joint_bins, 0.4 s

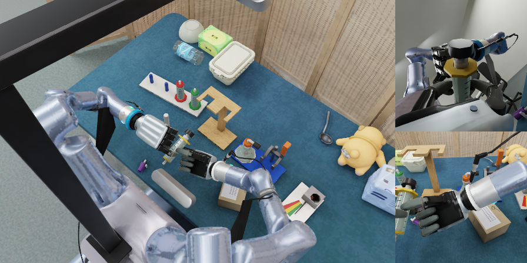R joints 48 -111 50 -65 -51 -41 52, 251 115 159, -43 78 46, 24 59 -77, 29, tips 3 73 131, 5 126 139, -7 87 84, -25 86 81, -44 91 80. L joints -17 -103 -57 -43 17 -102 162, 236 117 155, 24 -62 -74, -19 -78 59, 29, tips -1 67 136, 1 120 144, 11 83 87, 29 84 82, 48 90 80. Camera -112 -302 1196, 38 34 -86, 67 -74 0

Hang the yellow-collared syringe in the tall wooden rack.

128 128 128 129 129 127 127 131 128 124 129 128 133 129 128 128 128 128 128 128 128 128 128 128 128 128 127 128 128 127 0 128 128 128 128 128 128 128 128 128 128 128 128 128 128 128
